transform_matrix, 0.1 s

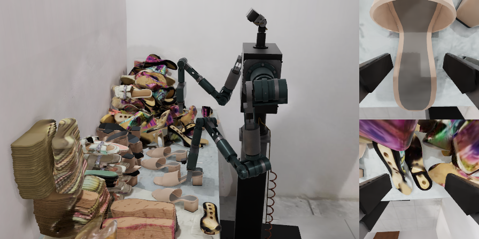R 424 -423 204, -1 -2 -100, 2 -100 2, 80. L 309 125 45, 16 1 -99, 4 -100 0, 77. Camera 120 1767 941, 13 -93 -34, -99 -14 0
right matrix: 1.000 0.018 -0.011 0.424 0.018 -1.000 -0.020 -0.423 -0.011 0.020 -1.000 0.204; gripper: 0.080
left matrix: 0.986 0.043 0.160 0.309 0.042 -0.999 0.010 0.125 0.161 -0.003 -0.987 0.045; gripper: 0.077

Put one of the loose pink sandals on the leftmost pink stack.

right matrix: 1.000 0.019 -0.011 0.425 0.018 -1.000 -0.020 -0.422 -0.012 0.020 -1.000 0.206
left matrix: 0.987 0.047 0.156 0.308 0.046 -0.999 0.010 0.125 0.156 -0.002 -0.988 0.043; gripper: 0.076
